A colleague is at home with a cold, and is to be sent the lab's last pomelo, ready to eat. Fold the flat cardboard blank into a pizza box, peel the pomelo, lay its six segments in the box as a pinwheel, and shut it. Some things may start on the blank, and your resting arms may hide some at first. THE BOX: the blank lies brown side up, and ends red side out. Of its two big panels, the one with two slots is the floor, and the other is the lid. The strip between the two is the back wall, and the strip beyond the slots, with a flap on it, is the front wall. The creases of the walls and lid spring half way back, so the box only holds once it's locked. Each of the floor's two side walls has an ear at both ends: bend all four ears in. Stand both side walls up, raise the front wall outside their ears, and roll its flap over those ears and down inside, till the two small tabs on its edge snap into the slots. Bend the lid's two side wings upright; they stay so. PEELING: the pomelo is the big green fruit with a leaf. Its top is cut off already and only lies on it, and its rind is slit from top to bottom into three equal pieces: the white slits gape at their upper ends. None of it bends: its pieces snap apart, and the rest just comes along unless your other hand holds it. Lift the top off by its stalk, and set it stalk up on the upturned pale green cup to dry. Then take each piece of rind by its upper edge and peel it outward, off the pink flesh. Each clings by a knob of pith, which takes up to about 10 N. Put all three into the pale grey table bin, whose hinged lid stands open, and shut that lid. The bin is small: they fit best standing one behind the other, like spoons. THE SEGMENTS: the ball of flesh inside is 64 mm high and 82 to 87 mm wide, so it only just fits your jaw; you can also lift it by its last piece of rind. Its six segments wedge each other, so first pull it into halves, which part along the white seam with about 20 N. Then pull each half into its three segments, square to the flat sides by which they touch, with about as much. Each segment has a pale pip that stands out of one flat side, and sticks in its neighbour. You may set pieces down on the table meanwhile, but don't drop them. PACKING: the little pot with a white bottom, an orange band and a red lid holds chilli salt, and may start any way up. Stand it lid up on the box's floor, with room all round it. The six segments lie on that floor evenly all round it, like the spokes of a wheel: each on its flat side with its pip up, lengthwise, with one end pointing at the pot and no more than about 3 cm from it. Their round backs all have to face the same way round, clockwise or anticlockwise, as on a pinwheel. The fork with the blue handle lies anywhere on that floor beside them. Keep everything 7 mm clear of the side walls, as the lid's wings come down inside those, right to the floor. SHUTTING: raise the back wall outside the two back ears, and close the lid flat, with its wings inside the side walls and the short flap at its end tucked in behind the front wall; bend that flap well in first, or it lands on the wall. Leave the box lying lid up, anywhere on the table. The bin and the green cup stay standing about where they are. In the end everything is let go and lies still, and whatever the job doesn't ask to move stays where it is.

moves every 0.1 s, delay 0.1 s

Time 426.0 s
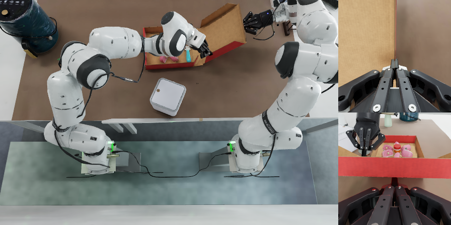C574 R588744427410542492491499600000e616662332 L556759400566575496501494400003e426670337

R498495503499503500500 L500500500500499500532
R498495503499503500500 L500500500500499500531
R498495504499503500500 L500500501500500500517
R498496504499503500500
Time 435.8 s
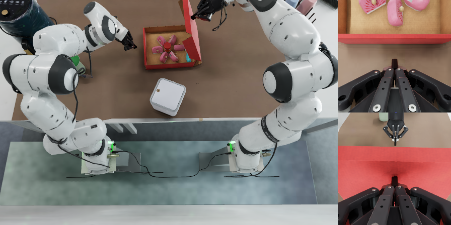C574 R526722426426567493491500600000e598652315 L452774420542591502506499400001e401654320

R465514493501503490500
R463517495501503491500
R467518497500503491500
R465522499501503491500
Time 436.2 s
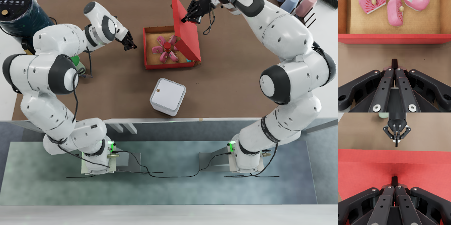C574 R515725423430571493491500600000e596652315 L452774420542591502506499400001e401654320

R464524500501503491500
R468521502501503492500
R467524502501503491500
R467526503501503491500
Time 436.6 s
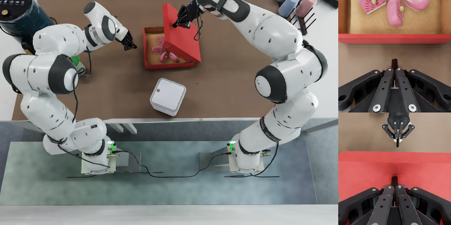C574 R503732421435575493491501600000e591654318 L452774420542591502506499400001e401654320

R470525504502503492500
R468528504502503492500
R467531504502502491500
R476522504502502492500
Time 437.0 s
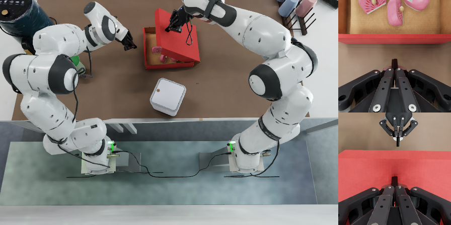C574 R496740421439579493491501600000e588657322 L452774420542591502506499400001e401654320

R479521505502502493500
R483520505502503494500
R484522505503503494500
R483524504503503494500
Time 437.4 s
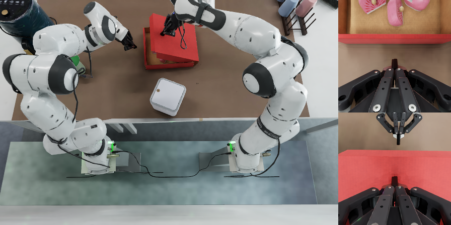C574 R490747421442581493491502600000e584660325 L452774420542591502506499400001e401654320

R484524504503503494500
R485523504502503495500
R489515504502502496500
R491512505503502497500
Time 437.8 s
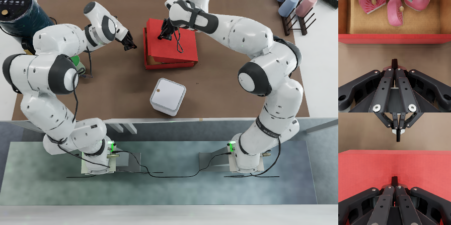C574 R486755420444583493491502600000e581662328 L452774420542591502506499400001e401654320

R493510505503502497500
R493509504503502497500
R494506503503502497500
R494506503503502497500
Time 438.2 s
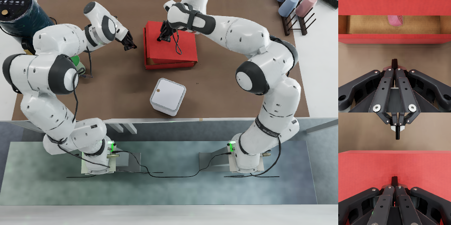C574 R485759421445583493492503600000e580664330 L452774420542591502506499400001e401654320

R494506503503502497500
R493507503503502498500
R493508503503502498500
R493507503503501498500
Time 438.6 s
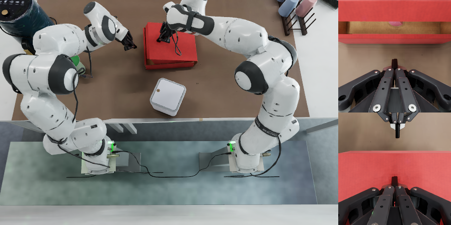C574 R485761421445583493492503600000e580665330 L452774420542591502506499400001e401654320

R494504503503501498500
R495501503503501498500
R495499503504501498500
R495498503504501498500
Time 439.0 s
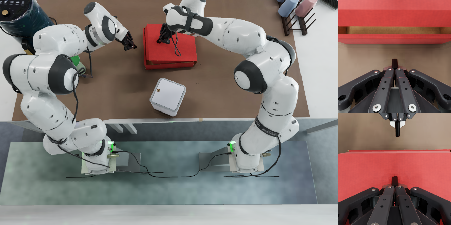C574 R484763421445583493492503600000e579665331 L452774420542591502506499400001e401654320

R495498503504501498500
R495498502503501498500
R496498502503501498500
R496498503503501498500
R495504503503501498500
R494509503503501498500
R492514503503501498500
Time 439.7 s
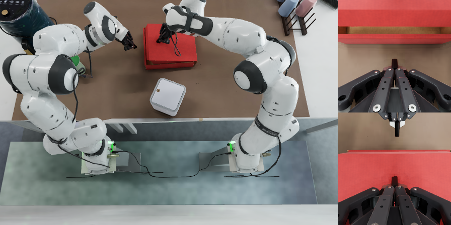C574 R484763421445583493493503600000e579666331 L452774420542591502506499400001e401654320

R491517503504501498500
R490517503504501498500
R489517502504500498500
R491513502504500499500
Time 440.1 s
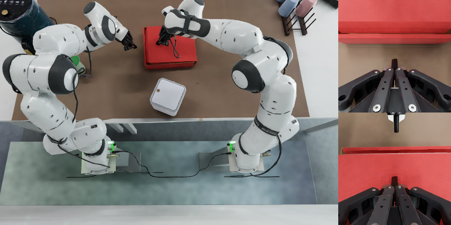C574 R483769421446584494494503600000e578667333 L452774420542591502506499400001e401654320

R492510503504500499500
R494509503504500499500
R495509502503500499500
R495509502503500499500
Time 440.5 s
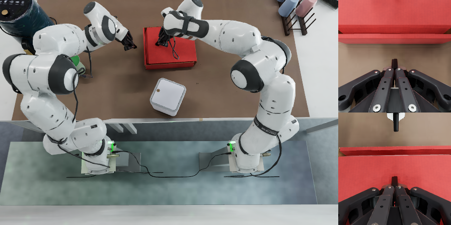C574 R482770421446584494494503600000e577668333 L452774420542591502506499400001e401654320

R495509502503500499500
R495509502503500499500
R495509502503500499500
R497487502503500499500
R499465502503500499500
R514463503503500499500
R531466501503500498500
R546475500502500497500
R555485497502500496500
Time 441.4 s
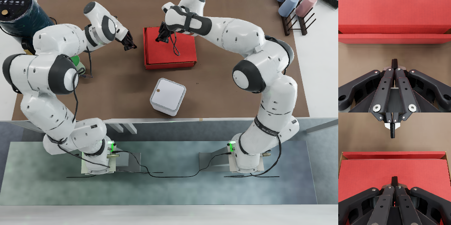C574 R486761424445583495494501600000e580666331 L452774420542591502506499400001e401654320

R559491494502499496500
R558494492502499496500
R557494491502499497500
R556493490502499498500
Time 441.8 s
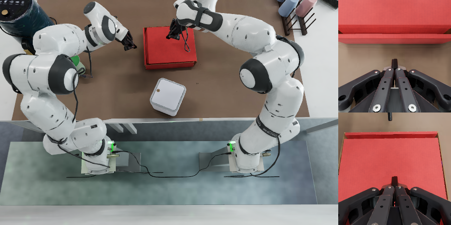C574 R500761426447584496494501600000e584663329 L452774420542591502506499400001e401654320

R555493490
R555492490501500498500
R554492490
R553491490
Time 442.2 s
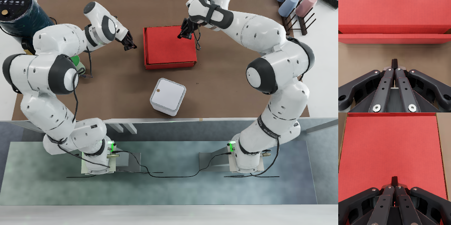C574 R515761427448585495494501600000e589660327 L452774420542591502506499400001e401654320

R552491490
R552492491
R552492491
R537492490
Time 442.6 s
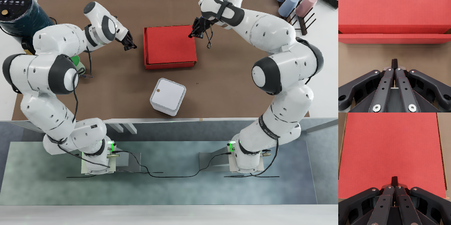C574 R532761428449586495494502600000e594657325 L452774420542591502506499400001e401654320

R535499490502500499500
R532505490
R528507489
R521512490
